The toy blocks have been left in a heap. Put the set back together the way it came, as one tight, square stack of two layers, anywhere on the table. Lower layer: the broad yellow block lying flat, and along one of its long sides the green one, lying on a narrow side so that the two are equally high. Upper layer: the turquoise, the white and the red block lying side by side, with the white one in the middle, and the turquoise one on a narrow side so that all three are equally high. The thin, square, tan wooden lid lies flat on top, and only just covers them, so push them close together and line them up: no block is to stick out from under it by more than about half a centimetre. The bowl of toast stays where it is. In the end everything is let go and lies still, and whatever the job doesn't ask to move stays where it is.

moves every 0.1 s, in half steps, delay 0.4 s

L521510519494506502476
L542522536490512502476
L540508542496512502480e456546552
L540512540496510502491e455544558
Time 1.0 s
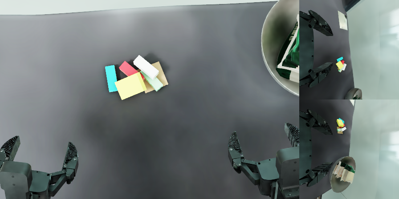C580 R553750280490558581599498515106e572679150 L439750278511558581599501486105e425683150

L548524542492512502500
L554522548492512502500
L531510533496508502500
L531512531496508502500
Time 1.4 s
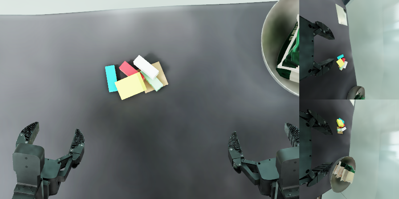C580 R553750280490558581599498515106e572679150 L447755284516564575598501479081e421691158

L542526536492510504500e489540574
L546520544494512502500e488540580
L544522544492514504500
L548528544490514506500
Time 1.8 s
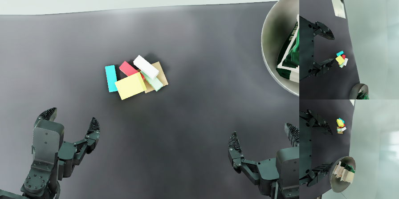C580 R553750280490558581599498515106e572679150 L455759291520568570596501472081e418700171

L542518540494512502500
L542518538492512502500
L544528540490514506500
L538514536494510504500
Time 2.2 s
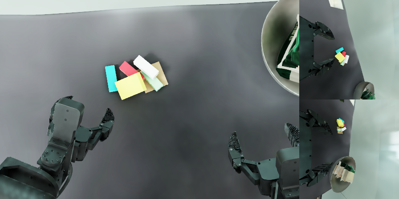C580 R553750280490558581599498515106e572679150 L464765299524574563593501463081e418707185

L536516536492510504500
L546526540490514506500e506506592
L535514534494510504500e499500572
L529516533494512506500
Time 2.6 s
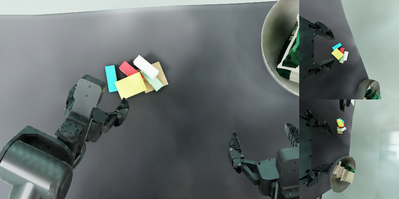C580 R553750280490558581599498515106e572679150 L472769306527578557590501456081e421711201

L538528538490516508500
L533514531494510506500
L531510531496508506500
L533518529494512506500
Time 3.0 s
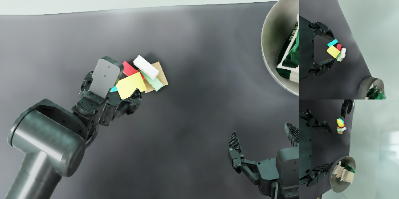C580 R553750280490558581599498515106e572679150 L479775312529583549586501448081e423712215

L535514532494512506500e513482571
L517506521496506504500
L515502519498504504500
L517504517498506504500
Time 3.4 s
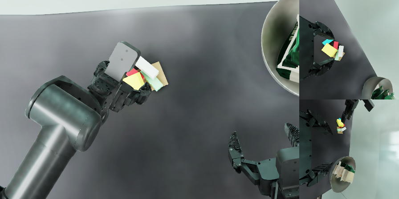C580 R553750280490558581599498515106e572679150 L487778318529586541581501441081e426710228

L521504515498506502500
L513502515498504502500
L514502511498504502500e498484534
L511502513498504502500e496482534
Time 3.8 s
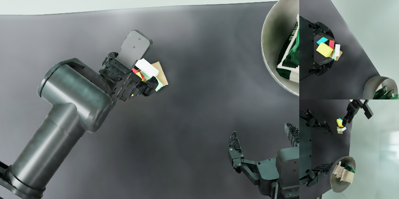C580 R553750280490558581599498515106e572679150 L491780321529588538578501437081e428708237

L503504516
L507502512498504504500
L512500507
L506498506
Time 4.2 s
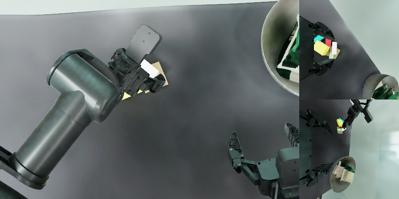C580 R553750280490558581599498515106e572679150 L494781324529589535576501435081e430706242

Le494496506
Le492496506
L496500504
L496500502
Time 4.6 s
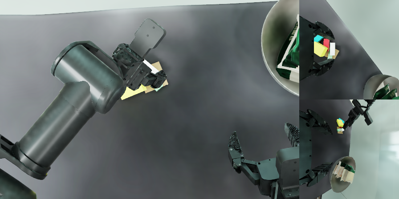C580 R553750280490558581599498515106e572679150 L495781325528590534575502434081e431704246

hold
hold
L502506506500500496500
L503512512500502494500
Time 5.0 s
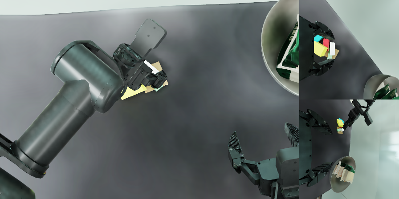C580 R553750280490558581599498515106e572679150 L495781325528590534575502434081e430704246

L500526506
L498532502
L498526498
L502520498e494494508
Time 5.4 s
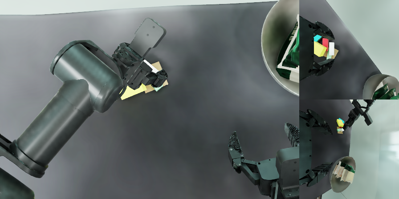C580 R553750280490558581599498515106e572679150 L496782326531589534575499433081e430703247

L504516498e494494510
L496516500
L498516500
L500516500
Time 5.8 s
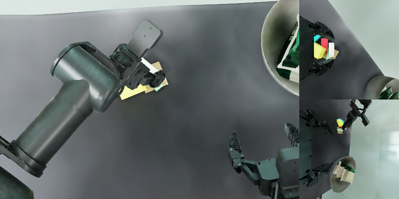C580 R553750280490558581599498515106e572679150 L496787326531589533574499433081e430703247

L504512500
L506508498
L504504498500502498477
L504502498500502498477e494496506
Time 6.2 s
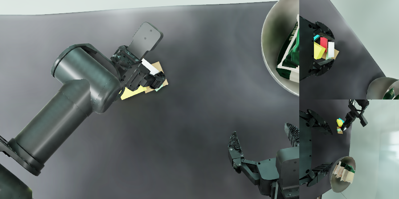C580 R553750280490558581599498515106e572679150 L494791327530589534575500433081e429702248

L500502500500500500482
L496502502500500502492
L498502500500500502492
L500500500500500500492
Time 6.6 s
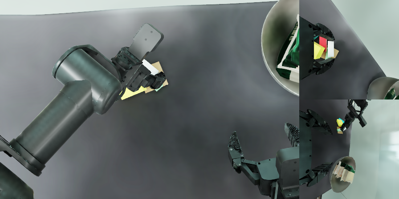C580 R553750280490558581599498515106e572679150 L496792326532589533574499433067e430702248

L500500498
L500502498
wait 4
L500488500
L500476500
L488450501
L478430499500500500490
L454430496
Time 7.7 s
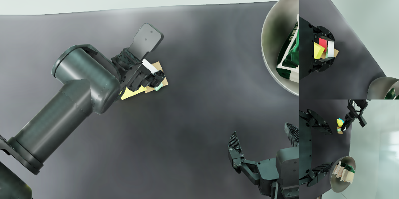C580 R553750280490558581599498515106e572679150 L495791326531589533574499433067e428702249

L442438491
L429466487502498502490
L433482487
L450492488e454486490
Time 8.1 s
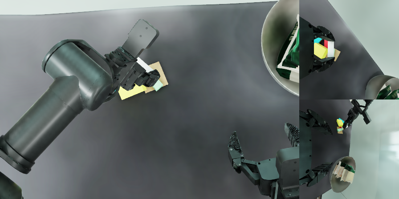C580 R553750280490558581599498515106e572679150 L491780325531589532574499432067e422701248

L450500488498500500490e454484490
L443506487
L452506492
L454516488
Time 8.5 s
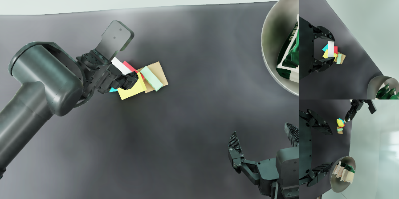C580 R553750280490558581599498515106e572679150 L476776322530590533575499433067e411699244

L450522488500502500490
L454522488
L458528490
L456534490500500502490
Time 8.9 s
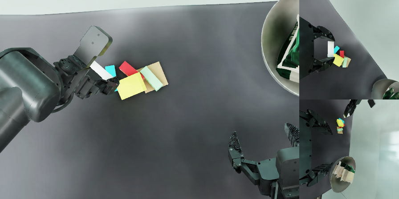C580 R553750280490558581599498515106e572679150 L467777320531590532574499433067e402696240

L456532488
L474528491
L478530495
L474532491
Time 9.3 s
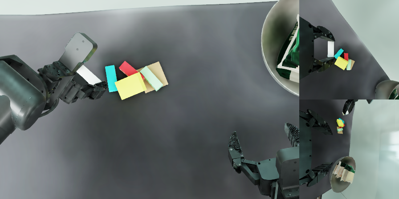C580 R553750280490558581599498515106e572679150 L456784317529590532574500433067e397695237

L482524493
L486518497
L492510498
L498510500
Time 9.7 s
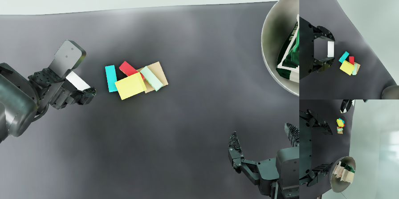C580 R553750280490558581599498515106e572679150 L451789316529591531574500433067e395694235

L500512502
L504514500
L506510500
L506510500
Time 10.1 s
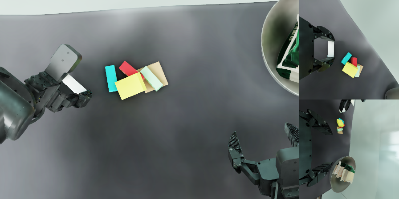C580 R553750280490558581599498515106e572679150 L449792315528591531574500433067e395694234

L504512500
L506506500
L506502500
L506500502
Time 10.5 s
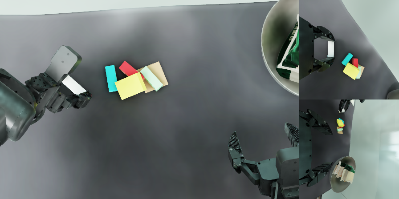C580 R553750280490558581599498515106e572679150 L449795315528591531574500433067e396695235

L506498502
L506498502
L506498502
L504498502
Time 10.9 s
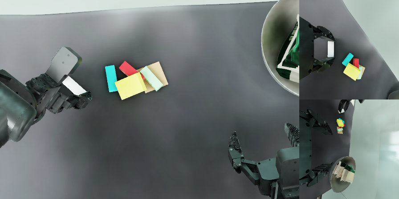C580 R553750280490558581599498515106e572679150 L449796315528591531574500433067e396695235

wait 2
L502498502500500500514
L500498502500500500512
L500498502500500500509
hold
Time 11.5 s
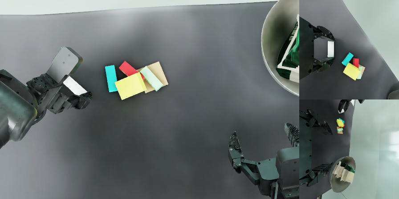C580 R553750280490558581599498515106e572679150 L449796315528591531574500433067e397695235

hold
hold
hold
hold
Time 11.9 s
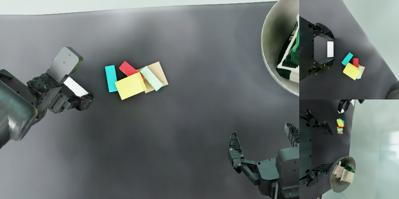C580 R553750280490558581599498515106e572679150 L450796315528591531574500433078e397695235

hold
L500494500
L500488500
L498482500
L494478502
L524476505500502500500
L554474508502504500500
L546482506
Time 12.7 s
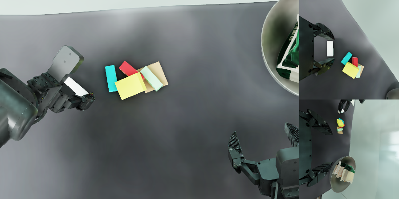C580 R553750280490558581599498515106e572679150 L450794315529591531574500433078e397695235

L546488502500504498500
L556490505500504500500
L560488507
L558490507500504500500
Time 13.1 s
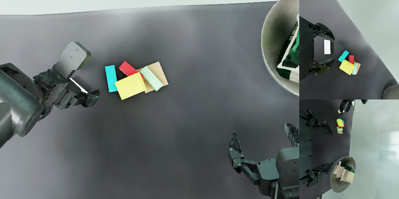C580 R553750280490558581599498515106e572679150 L457789316530590531573500431078e399696237

L562490507500506502500
L556490507
L550494506500504500500
L558494507500504500500
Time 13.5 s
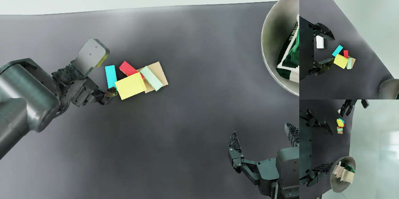C580 R553750280490558581599498515106e572679150 L467787317530591530571500430078e404697240

L554492506
L548496506502504500500
L548500506
L552498504500504500500e544508512
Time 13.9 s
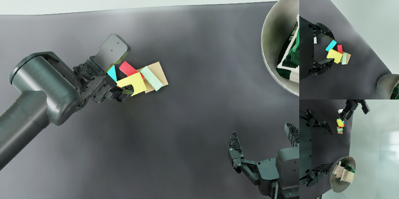C580 R553750280490558581599498515106e572679150 L480784319532590529568500427078e411699244

L528500503
L520502503
L520502503500502500500
L526500503
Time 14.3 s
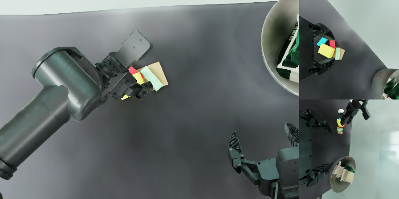C580 R553750280490558581599498515106e572679150 L491783320532590529566501425078e418700247

L520502503
L516502501
L514502503
L512504503500502502500
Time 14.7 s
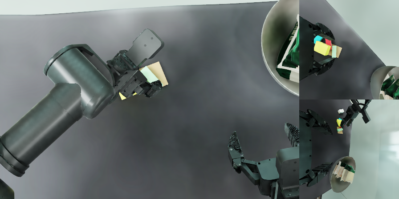C580 R553750280490558581599498515106e572679150 L495783320533590529565500424078e423701249

L514502501
L512502501
L506502500
hold
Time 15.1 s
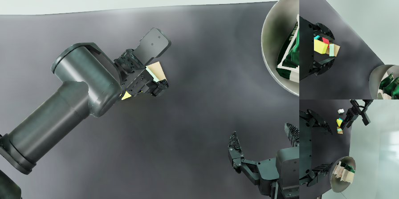C580 R553750280490558581599498515106e572679150 L498783321533590529565500424078e425701250

hold
hold
hold
hold
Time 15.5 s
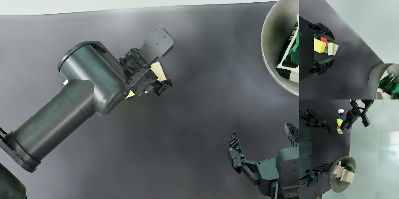C580 R553750280490558581599498515106e572679150 L500784321533590528565500424078e427701250

hold
L500510500
L500518500
L500522498
L502522496
L502524496
L502524494
L500524494
L502524494
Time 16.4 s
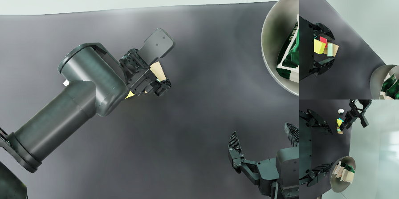C580 R553750280490558581599498515106e572679150 L500787322533590529565501424078e428701250

L502524494e502496506
L502522494e500496508
L496514500
L494512502
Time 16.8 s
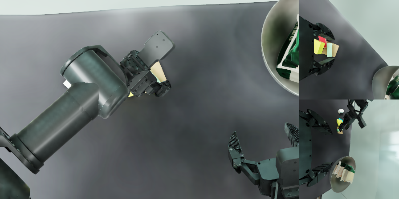C580 R553750280490558581599498515106e572679150 L500791322533590529565501424078e429701250

L498514500
L500514498
L502512498
L502512498
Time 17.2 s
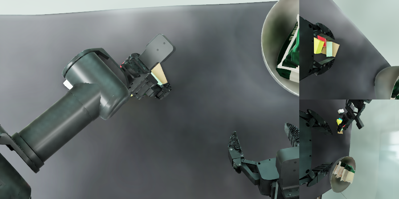C580 R553750280490558581599498515106e572679150 L500795321533590529565501424078e430701251

L502506498500502500480
L502502498500502500480
L502500498500500500485
L500500498500500500492
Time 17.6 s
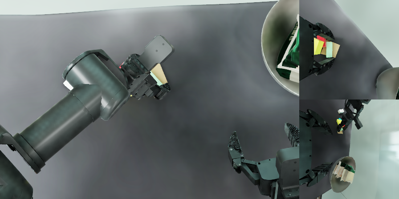C580 R553750280490558581599498515106e572679150 L499798322533590529565501424078e430701251

L502500498500500498492
L502500498500500498492
hold
hold
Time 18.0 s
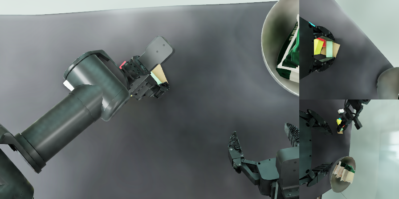C580 R553750280490558581599498515106e572679150 L500798321533590529564501423067e431701251

hold
hold
hold
hold
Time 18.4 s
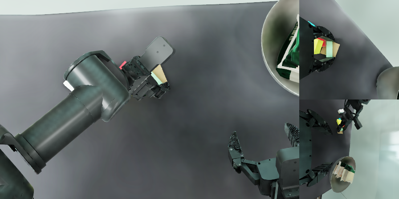C580 R553750280490558581599498515106e572679150 L500798321533590529564501423067e430701251

L500484500
L500468500
L500452504
L500442504
L500434500500494500490
L502428494500486500490
L503436468500482500490
L504444446500482498490
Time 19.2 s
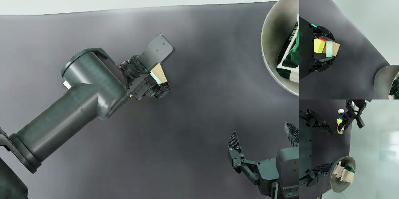C580 R553750280490558581599498515106e572679150 L500790320533590528564500423067e428701250

L507474430498484496490e497530442
L505500428498484498490e495528438
L498512454498490500490
L502522454498490498490
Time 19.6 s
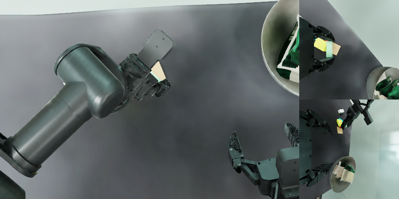C580 R553750280490558581599498515106e572679150 L498777315528590532573502432067e426704245

L500532452500486500490
L502530454498492500490e491508470
L504532462498490500490e489504475
L493542470500486502490
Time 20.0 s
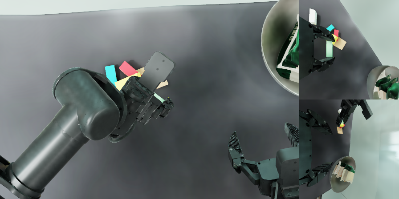C580 R553750280490558581599498515106e572679150 L498777305526590535579501439067e426708235

L500540464496490500490
L499536472498492500490
L501532484500492500490
L501534478498494502490
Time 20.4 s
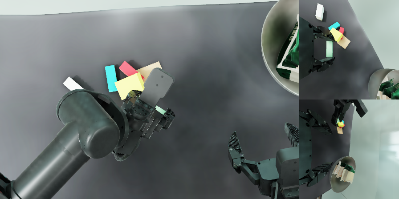C580 R553750280490558581599498515106e572679150 L499785297523590537584500446067e425710228

L501528482500494502490
L503520486500494500490
L502518490e496498506
L502516498e493496514
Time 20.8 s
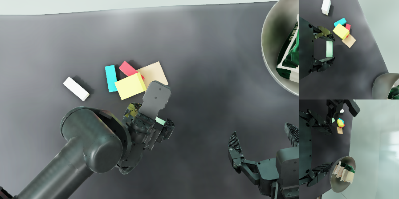C580 R553750280490558581599498515106e572679150 L498791293521591537587500451067e425712223

L496516504
L498512502
L500512500
L500512502
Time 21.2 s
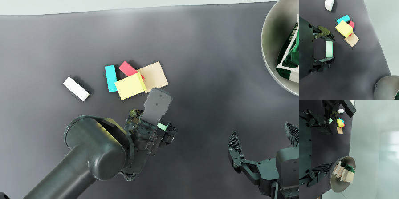C580 R553750280490558581599498515106e572679150 L499795291520591537589499454067e426712221

L500508502
hold
L502498502
L502498502
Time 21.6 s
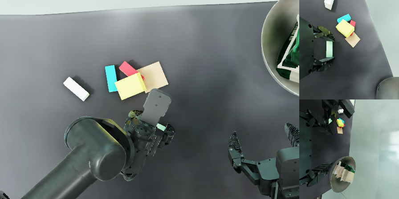C580 R553750280490558581599498515106e572679150 L498798290520591537589500454067e425712222

L502498504
L502500502
hold
hold
hold
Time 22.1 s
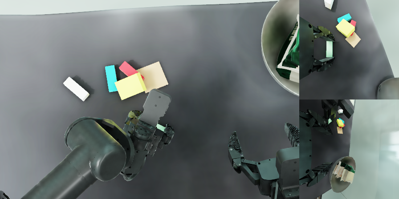C580 R553750280490558581599498515106e572679150 L498798291520591537589500454067e425712222

hold
L500500500500500500514
L500500500500500500513
L500500500500500500509
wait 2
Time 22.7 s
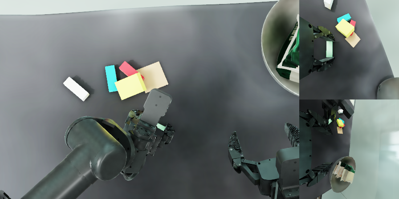C580 R553750280490558581599498515106e572679150 L498798291520591538589500454068e425712223

hold
hold
L500498500
hold
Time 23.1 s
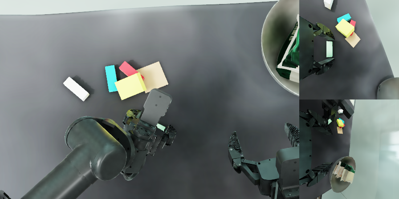C580 R553750280490558581599498515106e572679150 L498798291520591537589500453078e425712223

L500492500
L500486500
L500482500
L500480500
L498484500512500493500e463494484
L498488500527500485500e442492461
L493498484531502485500
L499498480531502483500
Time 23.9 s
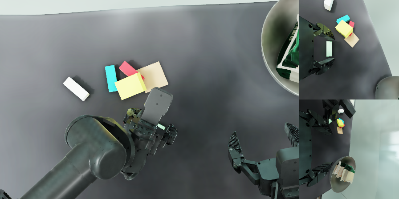C580 R553750280490558581599498515106e572679150 L499795291520591538588500453078e423711221

L497498482531502483500
L495502482529500483500
L493504480529500483500
L491506480529500485500
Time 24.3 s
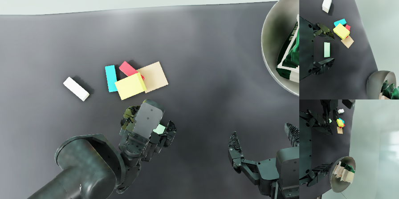C580 R553750280490558581599498515106e572679150 L499791293530576558589500454078e416710214

L489510479529500485500
L493512482529500485500
L497512486514500493500
L496512490
